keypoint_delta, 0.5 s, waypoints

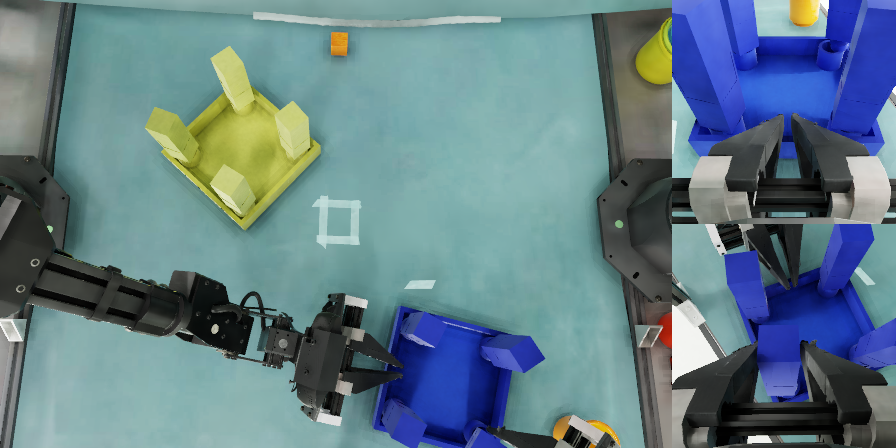R 170 536 -130, -56 73 39, 58 0 82, 30. L 78 627 -54, 92 34 -22, -23 0 -97, 5. Camera 668, 1 98 21, 100 -1 0

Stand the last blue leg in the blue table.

R499510506512503513497501491 L495510503498507505496507496
